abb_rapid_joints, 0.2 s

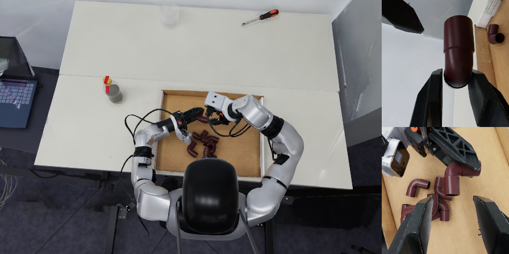R joints -83 -45 43 -4 52 80 43, 295 -16 169, 10 55 -83, 95 -29 -8, 38. L joints -29 23 0 24 53 -64 -12, 330 24 118, 46 -89 1, -16 -9 -98, 22. Camera -24 53 1003, 32 0 -95, 5 -100 2
T_ROB_R: MoveAbsJ [-83.3,-45.1,43.4,-4.2,52.5,80.3,43.3], vmax, fine, tool0;
T_ROB_R: g_MoveTo 37.8;
T_ROB_L: MoveAbsJ [-28.9,23.3,-0.5,23.8,52.8,-63.6,-11.5], vmax, fine, tool0;
T_ROB_L: g_MoveTo 22.0;

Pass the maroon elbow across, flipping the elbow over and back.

T_ROB_R: MoveAbsJ [-83.4,-45.1,44.3,-3.0,52.4,80.4,44.3], vmax, fine, tool0;
T_ROB_R: g_MoveTo 37.9;
T_ROB_L: MoveAbsJ [-27.1,21.9,-3.5,23.6,27.1,-54.4,-31.4], vmax, fine, tool0;
T_ROB_L: g_MoveTo 9.7;
